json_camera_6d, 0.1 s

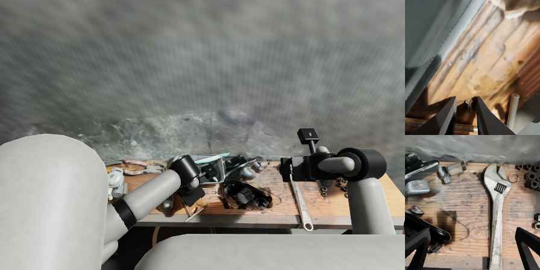R 288 108 614, -2 22 98, 100 -2 2, 89. L -36 223 704, 12 63 77, 60 57 -56, 21. Base. Camera 671, -1 -70 -71
{"right": {"position": [0.288, 0.108, 0.614], "rotation": [-0.024, -0.976, 0.218, 1.000, -0.020, 0.021], "gripper": 0.089}, "left": {"position": [-0.036, 0.223, 0.704], "rotation": [0.788, -0.530, 0.314, 0.605, 0.569, -0.557], "gripper": 0.021}, "base": [0.000, 0.000, 0.000]}

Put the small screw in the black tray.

{"right": {"position": [0.288, 0.108, 0.614], "rotation": [-0.024, -0.976, 0.218, 1.000, -0.020, 0.021], "gripper": 0.089}, "left": {"position": [-0.036, 0.226, 0.703], "rotation": [0.791, -0.525, 0.315, 0.601, 0.567, -0.563], "gripper": 0.022}, "base": [0.000, 0.000, 0.000]}
